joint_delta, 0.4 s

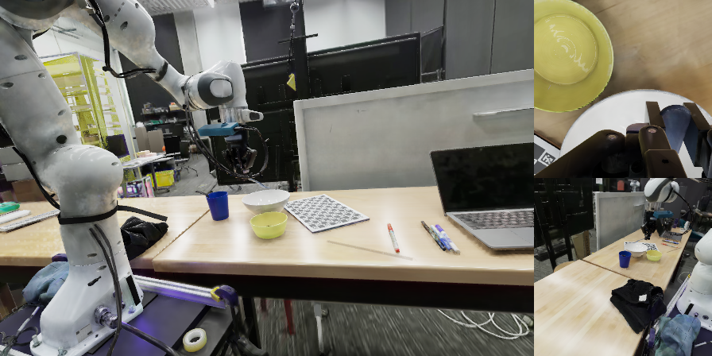R joints -14 -17 -13 -144 -4 127 -7, 385 -193 178, 0 1 -100, 29 96 1, 18. Camera -380 -594 367, 90 37 -23, 35 -93 -12

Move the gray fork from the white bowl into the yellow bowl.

R493494506492489507511482
